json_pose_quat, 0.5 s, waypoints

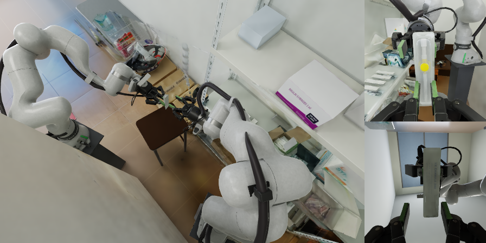R 379 -6 1030, 15 98 -12, -99 15 0, 55. L 374 51 982, -16 -99 -3, -99 16 4, 20. Camera -24 -264 1938, 33 17 -93, 46 -89 0
{"right": {"position": [0.379, -0.006, 1.030], "rotation": [0.503, -0.488, 0.567, 0.432], "gripper": 0.055}, "left": {"position": [0.374, 0.051, 0.982], "rotation": [0.540, 0.475, -0.536, 0.443], "gripper": 0.020}}

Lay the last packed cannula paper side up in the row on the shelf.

{"right": {"position": [0.369, -0.012, 1.030], "rotation": [0.494, -0.488, 0.575, 0.433], "gripper": 0.054}, "left": {"position": [0.380, 0.052, 0.996], "rotation": [0.538, 0.464, -0.534, 0.459], "gripper": 0.000}}
